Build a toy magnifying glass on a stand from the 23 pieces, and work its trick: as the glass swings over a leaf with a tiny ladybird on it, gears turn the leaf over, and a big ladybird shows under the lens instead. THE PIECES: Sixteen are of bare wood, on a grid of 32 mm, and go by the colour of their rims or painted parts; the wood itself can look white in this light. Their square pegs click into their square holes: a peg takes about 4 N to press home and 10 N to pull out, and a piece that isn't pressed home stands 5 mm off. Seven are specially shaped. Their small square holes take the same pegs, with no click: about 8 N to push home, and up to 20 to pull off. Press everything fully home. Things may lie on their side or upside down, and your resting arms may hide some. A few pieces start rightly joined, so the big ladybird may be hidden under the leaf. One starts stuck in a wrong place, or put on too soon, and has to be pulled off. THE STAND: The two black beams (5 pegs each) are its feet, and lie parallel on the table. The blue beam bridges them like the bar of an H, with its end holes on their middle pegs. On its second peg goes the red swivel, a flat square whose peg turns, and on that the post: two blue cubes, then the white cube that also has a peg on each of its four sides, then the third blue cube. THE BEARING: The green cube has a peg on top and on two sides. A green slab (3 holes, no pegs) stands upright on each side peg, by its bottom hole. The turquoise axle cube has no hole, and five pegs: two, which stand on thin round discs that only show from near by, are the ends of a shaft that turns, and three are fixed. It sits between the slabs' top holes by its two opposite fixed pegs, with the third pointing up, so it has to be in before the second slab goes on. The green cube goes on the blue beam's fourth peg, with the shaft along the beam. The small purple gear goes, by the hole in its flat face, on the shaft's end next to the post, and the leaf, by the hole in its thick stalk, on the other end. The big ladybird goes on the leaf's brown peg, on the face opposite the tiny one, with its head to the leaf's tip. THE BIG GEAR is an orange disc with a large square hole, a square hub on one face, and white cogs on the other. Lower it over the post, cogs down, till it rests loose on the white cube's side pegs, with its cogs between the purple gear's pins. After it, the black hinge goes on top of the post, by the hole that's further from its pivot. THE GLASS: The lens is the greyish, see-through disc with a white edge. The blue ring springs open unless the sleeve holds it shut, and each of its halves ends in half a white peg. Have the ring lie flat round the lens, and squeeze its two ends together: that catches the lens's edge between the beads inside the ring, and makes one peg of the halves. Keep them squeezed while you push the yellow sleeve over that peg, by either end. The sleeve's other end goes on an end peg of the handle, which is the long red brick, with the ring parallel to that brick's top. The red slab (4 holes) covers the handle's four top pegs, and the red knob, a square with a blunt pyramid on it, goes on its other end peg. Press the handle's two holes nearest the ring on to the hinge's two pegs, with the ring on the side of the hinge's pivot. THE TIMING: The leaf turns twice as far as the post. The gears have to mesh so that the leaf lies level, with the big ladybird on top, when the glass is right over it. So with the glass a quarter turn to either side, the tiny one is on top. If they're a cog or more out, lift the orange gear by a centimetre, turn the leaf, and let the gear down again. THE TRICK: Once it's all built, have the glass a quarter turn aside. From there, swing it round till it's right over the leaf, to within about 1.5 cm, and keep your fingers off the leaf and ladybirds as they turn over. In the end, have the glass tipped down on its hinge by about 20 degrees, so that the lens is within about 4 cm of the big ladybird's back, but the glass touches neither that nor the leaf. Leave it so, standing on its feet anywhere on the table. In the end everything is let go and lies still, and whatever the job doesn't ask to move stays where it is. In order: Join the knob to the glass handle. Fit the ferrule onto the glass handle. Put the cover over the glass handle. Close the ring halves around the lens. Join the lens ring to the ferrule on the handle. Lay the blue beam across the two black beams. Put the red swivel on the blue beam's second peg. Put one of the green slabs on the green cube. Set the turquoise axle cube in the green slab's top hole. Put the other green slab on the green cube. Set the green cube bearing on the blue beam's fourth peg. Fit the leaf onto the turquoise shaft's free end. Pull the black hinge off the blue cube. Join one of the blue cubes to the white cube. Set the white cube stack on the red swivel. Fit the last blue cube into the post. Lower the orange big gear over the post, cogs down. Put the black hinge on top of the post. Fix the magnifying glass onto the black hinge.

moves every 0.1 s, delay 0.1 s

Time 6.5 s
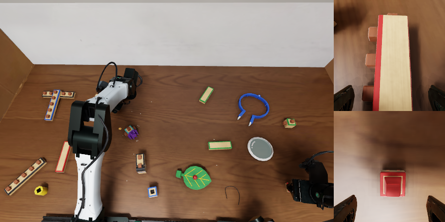C561 R614678267501597525600501491065 L428684364434570525532496595070

L498506496497501501500
L498506496497501501500
L498506496497501501500
L498506496497501501500
L498506496497501501500
L498505496497501501500
L498504497
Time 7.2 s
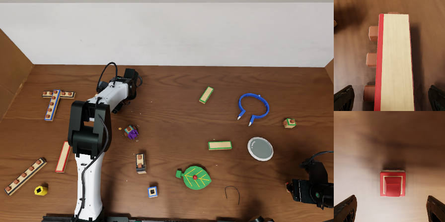C561 R614678267501597525600501491065 L428685364434570525533498594070

L498503498
L498503499
L499503499
L499502499
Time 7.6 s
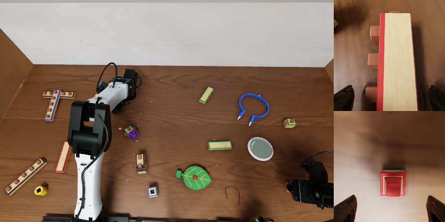C561 R614678267501597525600501491065 L427685363433571524533499594070

L499502499
L499502499
L499502499
L499502499
L499502499
L500502499
L500502499
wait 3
L500501500500499500460
L500500500500499500460
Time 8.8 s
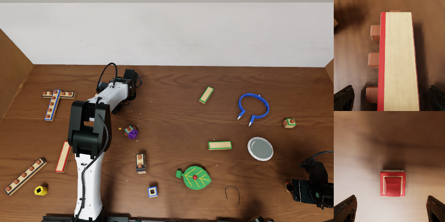C561 R614678267501597525600501491065 L427686363433571524533499594059

L500500500500499500460
L500499500501500500460
L500500501501500500460
L500500500500500500460
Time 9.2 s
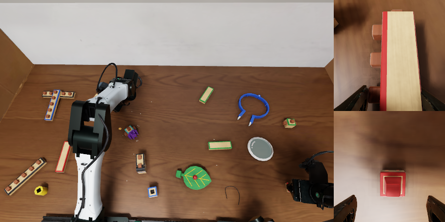C561 R614678267501597525600501491065 L427686363433570524533500594043

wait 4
R499508499499499501495
R498515498499499501495
R496514498
R493516497
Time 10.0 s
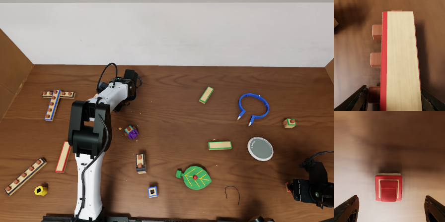C561 R615680268502597526600501491061 L427686363433570524533500594043

R496515499
R495514498
R494513498
R495511499
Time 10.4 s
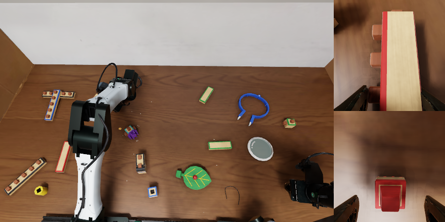C561 R615684268502597526600501492061 L427686363433570524533500594043

R495512499
R495510498
R497509499
R498508501
